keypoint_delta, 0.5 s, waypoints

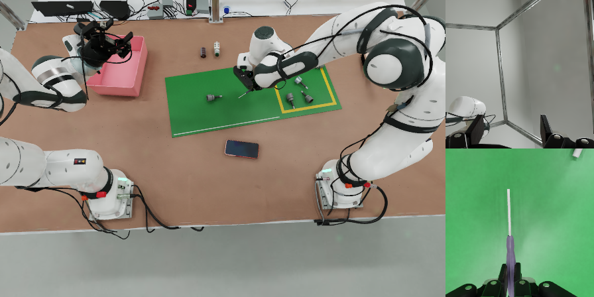R 161 952 634, 1 100 1, -60 0 80, 11. L -313 531 567, 82 -54 17, -53 -84 -12, 64. Camera 1018, 1 95 31, 100 -1 0

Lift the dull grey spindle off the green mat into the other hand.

R494536512491500506503500488 L500500500502504500498496500
